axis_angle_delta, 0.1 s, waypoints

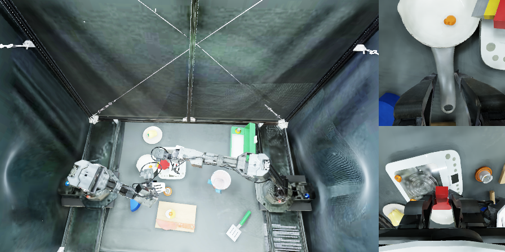R 115 69 108, 4 22 -98, -98 21 1, 22. L 39 204 35, 55 18 -81, 20 -98 -9, 23. Camera -206 16 1263, 43 -2 -90, 2 -100 3

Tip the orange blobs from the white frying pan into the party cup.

right position: 1.1 -0.9 1.4; rotation: 0.94 -0.11 0.33 0.7; gripper: 0.0
left position: 0.0 0.0 0.0; rotation: 0.68 -0.57 0.46 0.3; gripper: 0.0
